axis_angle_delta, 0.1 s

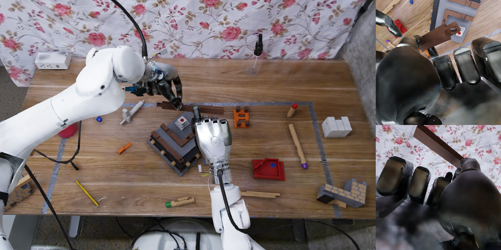R 533 -23 350, 83 35 -43, -50 14 -85, 28, tips 1 -152 239, 2 -189 239, 9 -150 145, 31 -152 139, 49 -153 126. L 562 22 349, -41 -38 -83, 87 10 -48, 13, tips -29 160 222, -30 184 221, -17 159 128, 3 163 122, 21 171 111. Camera 109 -12 1041, 49 1 -87, 2 -100 0

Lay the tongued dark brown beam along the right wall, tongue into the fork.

right position: -0.2 -0.2 0.3; rotation: 0.60 -0.50 -0.63 0.2; gripper: 3.0
left position: 0.0 0.0 0.0; gripper: 0.0; index: 0.0 0.0 0.0
